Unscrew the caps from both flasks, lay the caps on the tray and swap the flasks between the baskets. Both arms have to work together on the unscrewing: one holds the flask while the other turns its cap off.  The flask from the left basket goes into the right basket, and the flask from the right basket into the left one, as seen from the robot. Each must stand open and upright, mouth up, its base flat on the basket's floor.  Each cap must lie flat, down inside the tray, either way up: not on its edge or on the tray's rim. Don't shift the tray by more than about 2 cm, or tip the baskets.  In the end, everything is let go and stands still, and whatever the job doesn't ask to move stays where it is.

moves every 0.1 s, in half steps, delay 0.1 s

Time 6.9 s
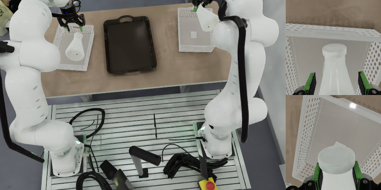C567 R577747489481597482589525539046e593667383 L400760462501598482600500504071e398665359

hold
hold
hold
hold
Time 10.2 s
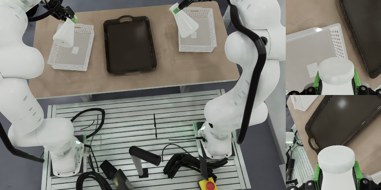C567 R538723463426565483533556576046e596651358 L404736460547588502584455470046e390655343

R439496461522490531490 L569446499533522466490
R439498461522492531490 L583464499535518468490
R435496457522492531490 L587474500537518469490
R437498461522494531490 L591484500538516469490
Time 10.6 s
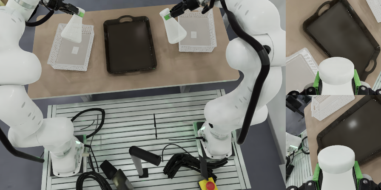C567 R525722453414549485513549586046e595649351 L420725461569572512565448445046e390652337

R439500461524496531490 L591488502540514469490
R439500461526496532490 L591494500542512471490
R437502461524498531490 L591494500542510471490
R436506463524500529490 L591498500544508472490
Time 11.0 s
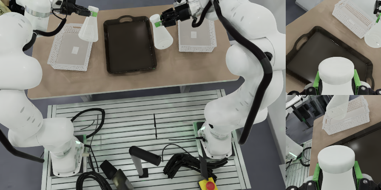C567 R511722444406531488499535594046e594648347 L440722461584549522546456423046e393650334

R439508461526500530490 L591500500544506474490
R441514462526502530490 L591508502544502474490
R442518464526502532490 L588512504546500474490
R446534469527502528490 L582528503548498474490
